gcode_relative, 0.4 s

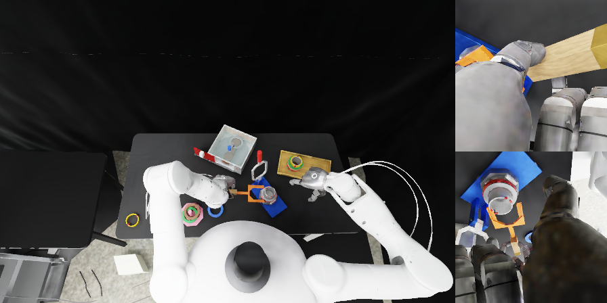R 345 -272 238, 0 0 -100, -74 -67 0, 84, tips -53 -54 197, -49 -151 196, -18 -80 94, 2 -80 88, 23 -81 82. L 387 35 75, -18 -17 -97, 98 0 -18, 18, tips -37 87 192, -38 114 194, -17 77 97, 3 78 91, 24 78 85. Camera 8 50 1295, 45 1 -90, 0 -100 -1

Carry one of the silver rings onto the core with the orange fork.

T1 G91 G1 X0.0 Y0.0 Z0.0 A0.0 B0.0 C0.0 S86.1
T2 G91 G1 X0.8 Y9.7 Z15.0 A0.0 B0.0 C0.0 S14.9
